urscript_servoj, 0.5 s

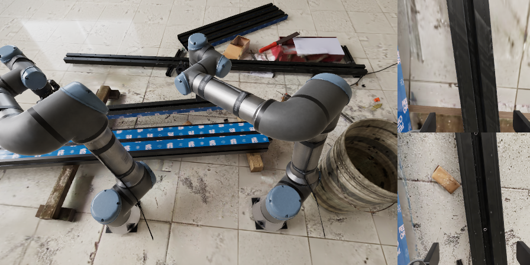R joints -48 -107 -88 -74 89 -47, 541 -25 204, 3 0 -100, 100 -2 3, 88. L joints -42 -103 -92 -74 89 -41, 490 670 210, 3 0 -100, 100 -2 3, 88. Camera -184 -25 1021, 52 0 -85, -2 -100 -2
servoj([-0.8346, -1.8644, -1.5382, -1.2940, 1.5494, -0.8125]) # right
rq_move(0) # right
servoj([-0.7333, -1.7980, -1.6037, -1.2945, 1.5470, -0.7169]) # left
rq_move(0) # left

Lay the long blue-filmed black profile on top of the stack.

servoj([-0.8113, -2.0008, -1.4576, -1.2605, 1.5682, -0.8999]) # right
servoj([-0.7228, -1.9075, -1.5623, -1.2462, 1.5674, -0.8122]) # left
